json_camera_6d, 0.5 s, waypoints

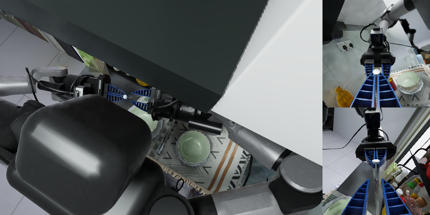R -95 -36 696, -92 -21 33, 17 -97 -15, 25. L -126 -38 665, 95 20 -24, -17 97 16, 3. Camera 963, 0 -30 -96
{"right": {"position": [-0.095, -0.036, 0.696], "rotation": [-0.350, 0.084, -0.933, 0.165, -0.975, -0.150], "gripper": 0.025}, "left": {"position": [-0.126, -0.038, 0.665], "rotation": [-0.271, 0.109, -0.956, -0.168, 0.973, 0.158], "gripper": 0.003}}

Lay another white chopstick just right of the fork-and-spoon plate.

{"right": {"position": [-0.104, -0.039, 0.700], "rotation": [-0.349, 0.083, -0.933, 0.168, -0.974, -0.150], "gripper": 0.024}, "left": {"position": [-0.126, -0.039, 0.665], "rotation": [-0.270, 0.108, -0.957, -0.168, 0.973, 0.157], "gripper": 0.000}}
